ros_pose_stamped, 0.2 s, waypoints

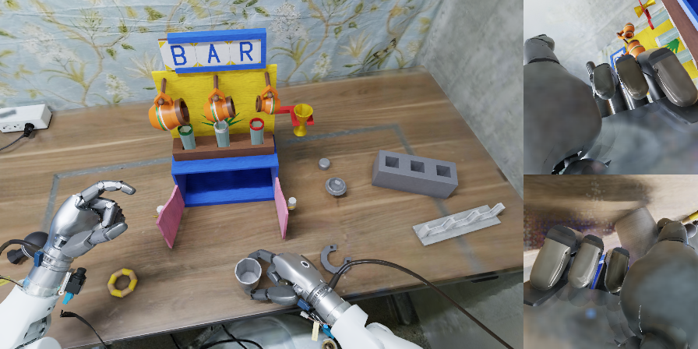R 359 0 27, 18 74 -65, -98 22 -2, 49, tips -58 -132 237, -58 -195 238, -22 -139 139, -2 -145 133, 13 -153 127. L 419 187 306, -23 -95 22, 97 -22 5, 50, tips -57 141 219, -58 203 220, -21 150 135, -3 156 125, 14 163 110. Camera 108 26 793, 57 -12 -82, -20 -98 0
right_pose: {position: {x: 0.3586, y: -0.0002, z: 0.0270}, orientation: {x: -0.570, y: 0.706, z: 0.257, w: 0.333}}
right_gripper: {position: 0.0487}
right_thumb: {thumb_x: -0.0580, thumb_y: -0.1315, thumb_z: 0.2367}
right_index: {index_x: -0.0580, index_y: -0.1950, index_z: 0.2380}
right_middle: {middle_x: -0.0216, middle_y: -0.1395, middle_z: 0.1395}
right_ring: {ring_x: -0.0019, ring_y: -0.1447, ring_z: 0.1335}
right_little: {little_x: 0.0127, little_y: -0.1533, little_z: 0.1265}
left_pose: {position: {x: 0.4187, y: 0.1875, z: 0.3060}, orientation: {x: 0.501, y: 0.373, z: -0.600, w: 0.501}}
left_gripper: {position: 0.0501}
left_thumb: {thumb_x: -0.0567, thumb_y: 0.1409, thumb_z: 0.2191}
left_index: {index_x: -0.0577, index_y: 0.2035, index_z: 0.2200}
left_middle: {middle_x: -0.0206, middle_y: 0.1505, middle_z: 0.1353}
left_ring: {ring_x: -0.0030, ring_y: 0.1565, ring_z: 0.1254}
left_little: {little_x: 0.0142, little_y: 0.1634, little_z: 0.1100}

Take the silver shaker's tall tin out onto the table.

right_pose: {position: {x: 0.3567, y: -0.0079, z: 0.0333}, orientation: {x: -0.570, y: 0.706, z: 0.257, w: 0.332}}
right_gripper: {position: 0.0752}
right_thumb: {thumb_x: -0.0636, thumb_y: -0.1195, thumb_z: 0.2365}
right_index: {index_x: -0.0633, index_y: -0.2075, index_z: 0.2374}
left_pose: {position: {x: 0.4275, y: 0.1889, z: 0.3075}, orientation: {x: 0.519, y: 0.357, z: -0.621, w: 0.466}}
left_gripper: {position: 0.0523}
left_thumb: {thumb_x: -0.0564, thumb_y: 0.1416, thumb_z: 0.2191}
left_index: {index_x: -0.0572, index_y: 0.2025, index_z: 0.2199}
left_ring: {ring_x: -0.0029, ring_y: 0.1564, ring_z: 0.1256}
